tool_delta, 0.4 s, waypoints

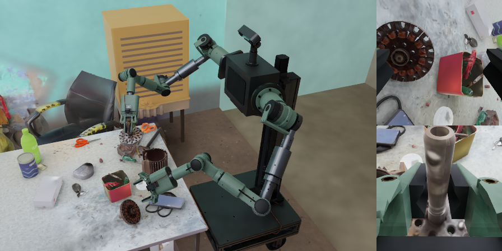R -327 1108 1578, -2 66 -75, -100 5 8, 16. L -224 1151 1149, -78 61 13, -45 -70 55, 75. Base. Camera 1343, 0 56 83, 100 0 0

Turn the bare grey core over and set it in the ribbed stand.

R554398520544506465485 L500500500500500500501 B500500500
